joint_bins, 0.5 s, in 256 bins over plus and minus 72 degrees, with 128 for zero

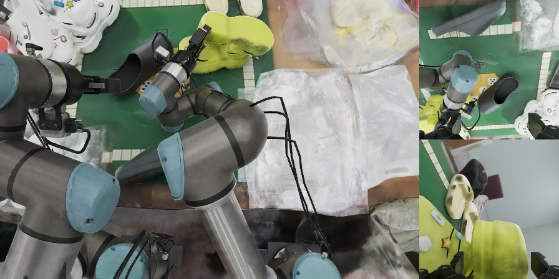R joints 119 -37 87 -214 -145 -244, 708 69 173, 88 -45 -15, 3 -26 96, 87. L joints 72 -126 111 -103 -82 -15, 380 283 421, 48 -1 -87, 2 100 0, 88. Camera 74 6 975, 33 4 -94, 5 -100 -2

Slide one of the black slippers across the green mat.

126 92 152 167 151 120 255 128 128 128 128 128 128 255
